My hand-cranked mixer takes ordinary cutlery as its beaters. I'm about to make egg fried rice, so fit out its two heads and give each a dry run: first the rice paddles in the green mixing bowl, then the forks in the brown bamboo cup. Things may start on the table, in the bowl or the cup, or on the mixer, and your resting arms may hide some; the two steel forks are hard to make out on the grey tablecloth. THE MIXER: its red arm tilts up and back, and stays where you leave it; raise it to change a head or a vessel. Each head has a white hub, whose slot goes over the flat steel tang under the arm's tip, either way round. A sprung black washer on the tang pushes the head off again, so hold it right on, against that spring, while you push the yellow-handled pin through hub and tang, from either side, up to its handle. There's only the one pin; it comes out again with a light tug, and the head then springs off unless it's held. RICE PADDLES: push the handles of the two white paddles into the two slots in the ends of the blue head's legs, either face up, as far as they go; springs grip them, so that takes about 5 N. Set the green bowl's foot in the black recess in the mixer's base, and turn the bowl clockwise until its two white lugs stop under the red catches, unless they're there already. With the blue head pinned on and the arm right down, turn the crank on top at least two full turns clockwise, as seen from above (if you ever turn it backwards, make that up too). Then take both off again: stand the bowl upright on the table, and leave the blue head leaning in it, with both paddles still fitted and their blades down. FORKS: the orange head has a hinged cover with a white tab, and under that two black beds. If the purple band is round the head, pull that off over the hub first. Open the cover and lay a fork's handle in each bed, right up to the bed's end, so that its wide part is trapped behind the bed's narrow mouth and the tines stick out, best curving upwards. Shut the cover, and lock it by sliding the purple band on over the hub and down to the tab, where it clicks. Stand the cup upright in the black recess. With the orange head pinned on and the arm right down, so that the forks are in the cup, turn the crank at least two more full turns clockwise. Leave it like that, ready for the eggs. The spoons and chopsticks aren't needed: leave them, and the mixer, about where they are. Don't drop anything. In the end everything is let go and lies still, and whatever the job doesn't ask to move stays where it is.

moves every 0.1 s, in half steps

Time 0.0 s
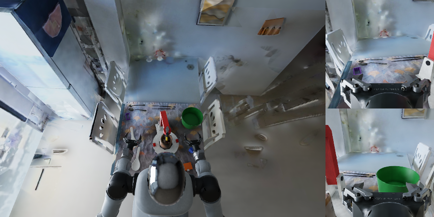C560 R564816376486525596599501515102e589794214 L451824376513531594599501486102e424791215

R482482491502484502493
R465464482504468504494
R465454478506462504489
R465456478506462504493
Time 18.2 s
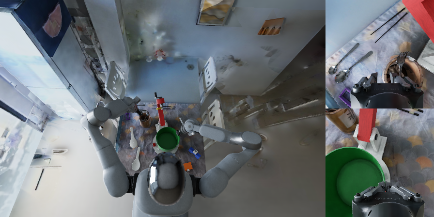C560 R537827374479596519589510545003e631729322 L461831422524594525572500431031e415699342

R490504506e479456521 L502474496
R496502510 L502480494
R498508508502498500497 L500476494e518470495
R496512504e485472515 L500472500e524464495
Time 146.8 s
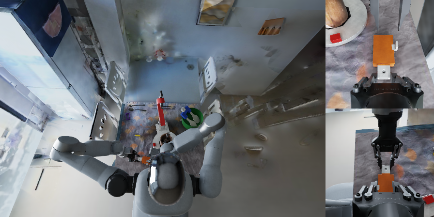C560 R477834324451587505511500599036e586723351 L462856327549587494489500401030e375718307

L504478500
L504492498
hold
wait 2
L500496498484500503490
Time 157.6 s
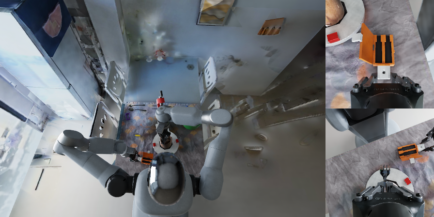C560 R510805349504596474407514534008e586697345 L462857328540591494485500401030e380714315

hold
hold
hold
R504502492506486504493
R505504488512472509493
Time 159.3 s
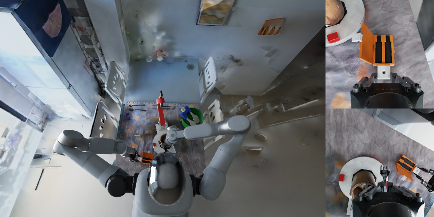C560 R509809339479598506411484456008e606698336 L462857328540591494485500401030e380714315

R479518469515470515492
R475520467515472515492
R470524465515472515492
R469526467515472517492
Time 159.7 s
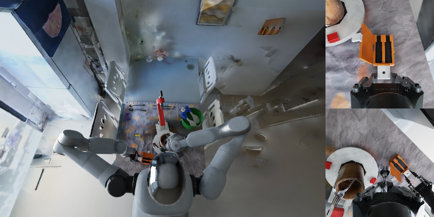C560 R503813335466593513425481436008e608704337 L462857328540591494485500401030e380714315

R471530467515470517492
R473534469515472515492
R477542471515472515492
R479546473515470515492
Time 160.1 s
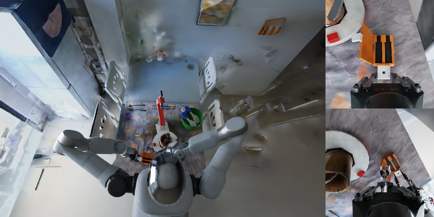C560 R496819331451586516444483419008e609712339 L462857328540591494485500401030e380714315

R489556474515472513492
R493562480515472511492
R499572486515472511492
R500576494517472511492
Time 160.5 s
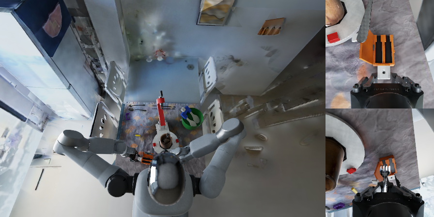C560 R493830328439578515465490407008e610721340 L462857328540591494485500401030e380714315

R504582492516474509492
R504576494514476509492
R506552496508484506492
R506544502504492502492
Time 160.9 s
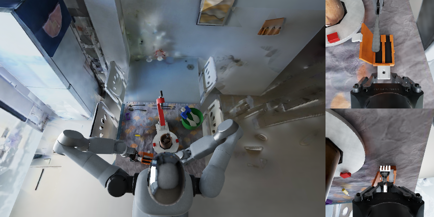C560 R493842327432572512480497402008e608728342 L462857328540591494485500401030e380714315

R498538500
R502540500502496500492
R500530500
R500526500502498500492
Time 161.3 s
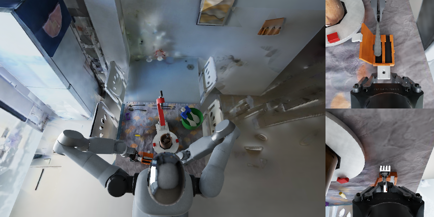C560 R493848326431572511483499402008e606732343 L462857328540591494485500401030e380714315

R498522500
R500520502502498502492
R500518502
R502520500
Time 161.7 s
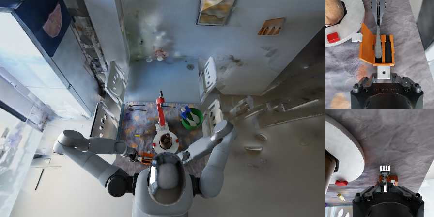C560 R493851326431571511484500401008e604735344 L462857328540591494485500401030e380714315

R500516498500498500492
R500510500
R500506500
hold
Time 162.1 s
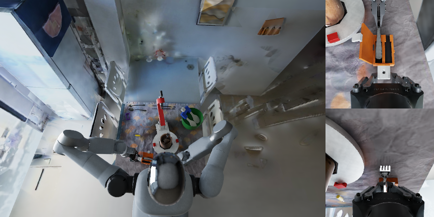C560 R493853326431571511485500401008e604736344 L462857328540591494485500401030e380714315

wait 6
R498502500
R496504500500502498492
R496506502
R496506500
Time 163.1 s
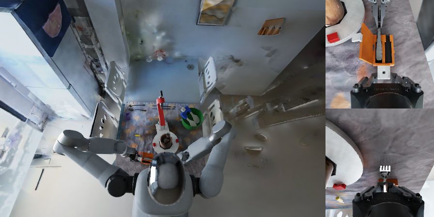C560 R492854326431572511484500401008e603737345 L462857328540591494485500401030e380714315

R498510502500500502492
R496512502502500504492
R500514500502500504492
R500512500500500506492
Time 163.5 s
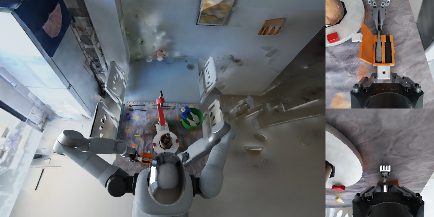C560 R491856326429569512484500401008e603739344 L462857328540591494485500401030e380714315

R502508500
R504506500
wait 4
R502502502
R502504502
R500504502500500498514
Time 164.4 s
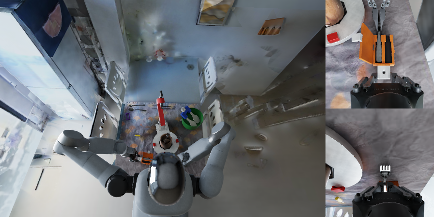C560 R491856326428568511484500401008e603740344 L462857328540591494485500401030e380714315

R500504502500500498508
R502502502500500498506
R498496500
R496496498
R496496500
R500456504498506500500
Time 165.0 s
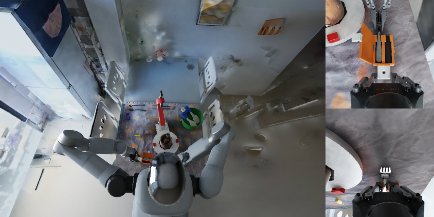C560 R492856327429570512483499401016e603739344 L462857328540591494485500401030e380714315

R504414510496514498500
R505416520494524498500
R507444524492532496500
R513464525488536493500
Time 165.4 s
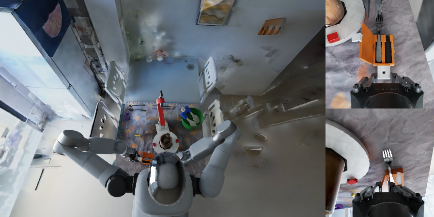C560 R495844331435573521464495407016e608732342 L462857328540591494485500401030e380714315

R511466524488534495500
R509464528490534494500e518504489
R509468526490536494500
R505466524490536496500
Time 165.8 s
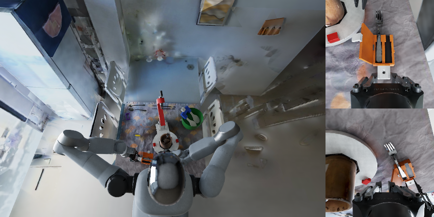C560 R498839337446579530441490420016e610732341 L462857328540591494485500401030e380714315

R507466520488534497500
R505464522488534497500
R505462524488536497500
R501462524488534497500
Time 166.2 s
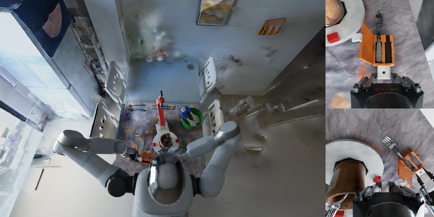C560 R501833341459584535421486440016e609733341 L462857328540591494485500401030e380714315

R499462524488534497500
R499460526490534496500
R499458530490534498500
R501462530490536498505
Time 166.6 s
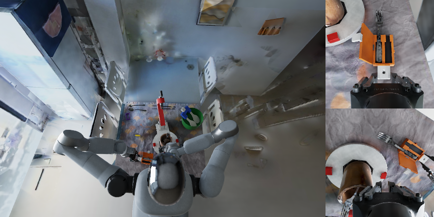C560 R502826345470589535408484463016e606732343 L462857328540591494485500401030e380714315

R503464532490536496505
R503468530488536497500
R506470536490536496500e475468513
R510476536490536496500e473458513
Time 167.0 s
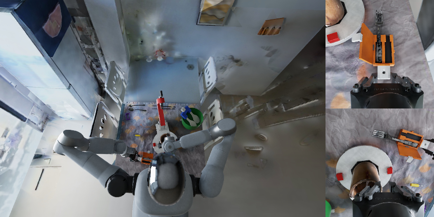C560 R504821349482593532402485490020e602729345 L462857328540591494485500401030e380714315

R514478537492536494500
R518482537492538494500
R516486535490536494500e476464509
R518488535490536494500e474452507
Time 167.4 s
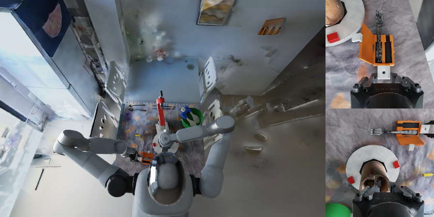C560 R508818355494596527402489517020e598724347 L462857328540591494485500401030e380714315

R520488543492538492500
R524494537490538492500
R522496537490538494500e480468503
R515512527494526496500e480466503
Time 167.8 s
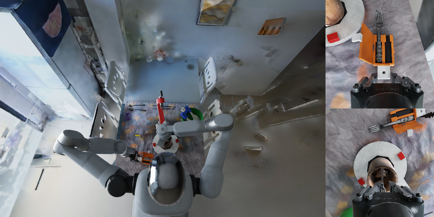C560 R512818360504598520409496541020e594719348 L462857328540591494485500401030e380714315

R511520528500512496500
R509526512498506498500
R504522510
R504520506500504498500e486484503
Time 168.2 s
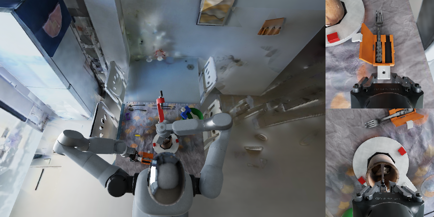C560 R514822363506598519411497546020e593718348 L462857328540591494485500401030e380714315

R504518506500504498500e484478503
R504512510500504498500
R506512510
R502514508500504500500
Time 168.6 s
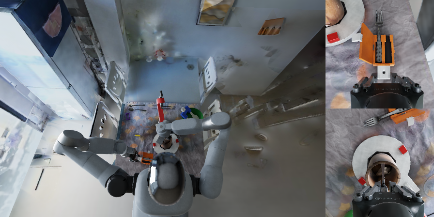C560 R514824364508598518412498548020e591716349 L462857328540591494485500401030e380714315

R502510502
R500504502e494492500
Re496490500
R502500504
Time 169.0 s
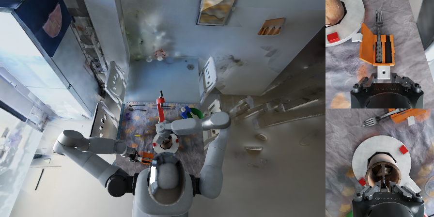C560 R514825364508598518413498548020e590716349 L462857328540591494485500401030e380714315

hold
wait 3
R504516506
R506532510
R508542506
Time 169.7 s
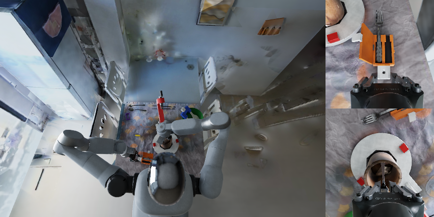C560 R515829366508598519413498548020e590717349 L462857328540591494485500401030e380714315

R506540504
R502530502
R500522500
R498512498498500500479
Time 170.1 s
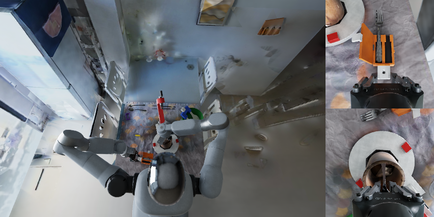C560 R516834367508598518413498549016e590720350 L462857328540591494485500401030e380714315

R500506496498500500479
R500502496498500500488
R500502496498500500490
R500502496498500500490
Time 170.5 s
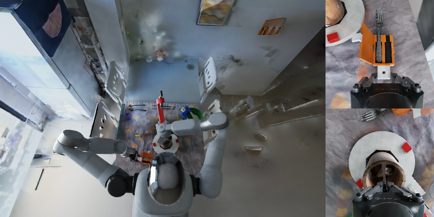C560 R516834367508598518413498549010e590720350 L462857328540591494485500401030e380714315

R500502496500500500490
R500486498
R502472502
R504452510
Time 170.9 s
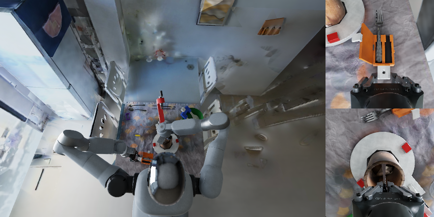C560 R516831367508598517413499549010e591718349 L462857328540591494485500401030e380714315

R507440514
R505432514
R505428516
R507426516
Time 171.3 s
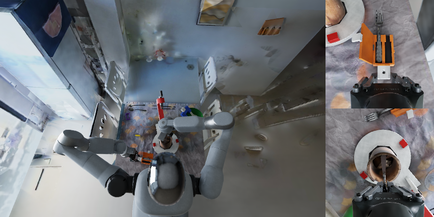C560 R518819369508598517413499549010e593711347 L462857328540591494485500401030e380714315

R507424516e507432480
R507424516e503426476
R507424522
R507456512
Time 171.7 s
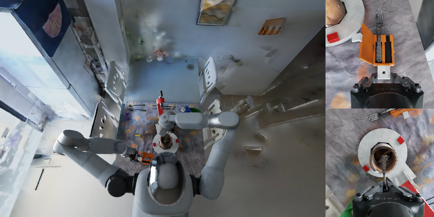C560 R519806370508598517413499548010e595701343 L462857328540591494485500401030e380714315

R500482510
R502496502
hold
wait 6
R493500470494508508490
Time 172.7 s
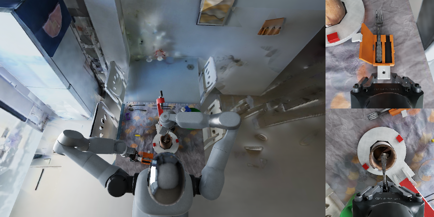C560 R519804371507598517413498550010e596700342 L462857328540591494485500401030e380714315

R483502441491516516490
R481504437491516518490e525498487
R483516435489514517490e524502489
R487522438491516516490
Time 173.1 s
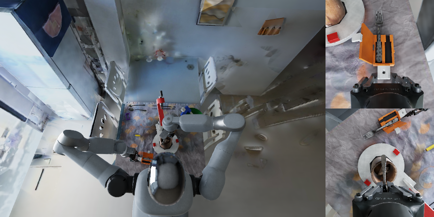C560 R516805359497599510421491560010e602701340 L462857328540591494485500401030e380714315

R487528436491516516490
R485532433489516517490
R481534431489516519490
R483536431489516519490e528528491
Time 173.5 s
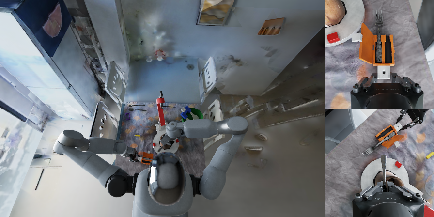C560 R512811346485599504431486571010e609710339 L462857328540591494485500401030e380714315

R483538431487518519490e526526489
R487540436489520519490
R490536444491516516490
R487540440487518519490e522520489
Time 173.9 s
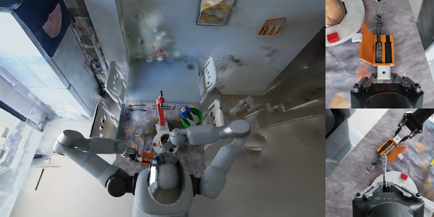C560 R508818335471596500443483580010e614716336 L462857328540591494485500401030e380714315

R483544443487524521490e525528485
R496534458491516512490
R492534454489516515490
R482538455487524523490e531548479
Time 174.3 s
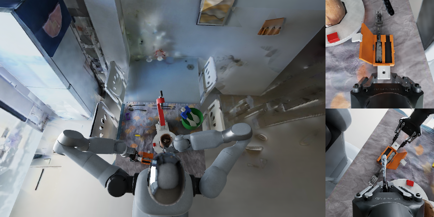C560 R505825327459591499458482589010e620723333 L462857328540591494485500401030e380714315

R481546443483528525490e531550477
R484546453485528523490
R480546463483528523490
R479546473483530523490e515554481
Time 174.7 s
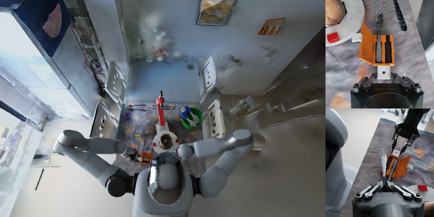C560 R500833320443582500480486597010e626735328 L462857328540591494485500401030e380714315

R478544491485532521490e505546488
R480544497485532519490
R476544503485532519490
R474546505485532519490
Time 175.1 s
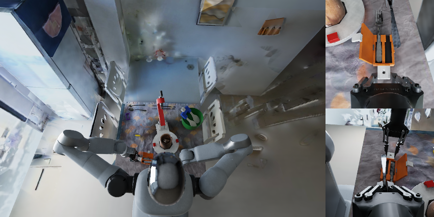C560 R495840320432573507504494600010e627745324 L462857328540591494485500401030e380714315

R482544505491522512490
R494542500494512506490
R496534502498506504490
R496530500498504502490
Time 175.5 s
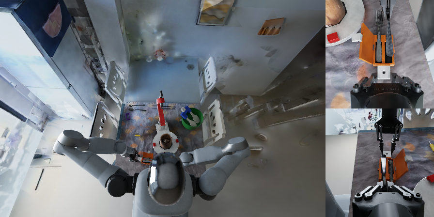C560 R493847321428569510513498599010e626752323 L462857328540591494485500401030e380714315

R496526500498504502490
R498522498
R498520498498504500490
R496518500
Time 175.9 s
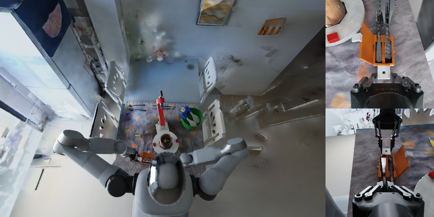C560 R492850321428569511515500599010e626755322 L462857328540591494485500401030e380714315

R496518500498502502490
R498514502
R500510498
R498504496
